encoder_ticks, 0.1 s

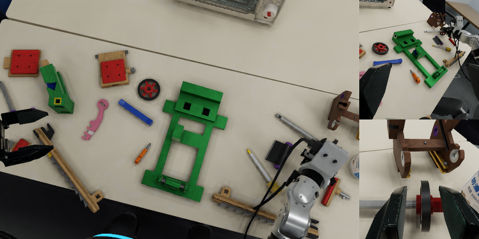R joints -22 -25 -17 -5 23 41 -18, 357 -339 53, 82 -44 -36, -42 -90 14, 33. L joints -2 75 53 -4 -60 72 -74, 223 226 217, 47 -85 -25, -71 -53 46, 82. Camera 143 -40 808, 25 6 -97, 23 -97 0
1797,1758,1854,1990,2305,2514,1843,33,2026,2902,2650,1999,1369,2869,1201,82

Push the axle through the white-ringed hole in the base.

1797,1758,1854,1990,2305,2514,1843,28,2026,2902,2650,1999,1369,2869,1201,82
